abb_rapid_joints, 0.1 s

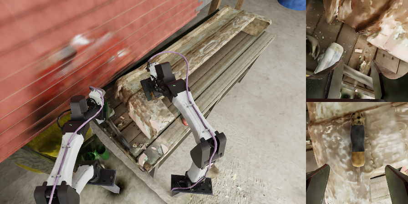R joints 30 98 103 -49 -4 -3, 383 -23 273, 58 41 -70, 57 -82 0, 85. L joints 7 54 43 -21 26 9, 299 215 206, 81 -35 -47, -34 -93 10, 43. Camera -126 -36 965, 54 2 -84, 7 -100 3
T_ROB_R: MoveAbsJ [29.5,98.4,102.6,-49.1,-3.9,-3.4], vmax, fine, tool0;
T_ROB_R: g_MoveTo 85.0;
T_ROB_L: MoveAbsJ [7.0,53.8,43.1,-21.0,26.1,8.9], vmax, fine, tool0;
T_ROB_L: g_MoveTo 43.1;

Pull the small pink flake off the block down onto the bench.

T_ROB_R: MoveAbsJ [29.0,94.7,104.7,-55.0,-4.0,-4.1], vmax, fine, tool0;
T_ROB_R: g_MoveTo 86.7;
T_ROB_L: MoveAbsJ [4.2,57.2,37.3,-5.7,33.0,10.5], vmax, fine, tool0;
T_ROB_L: g_MoveTo 42.7;
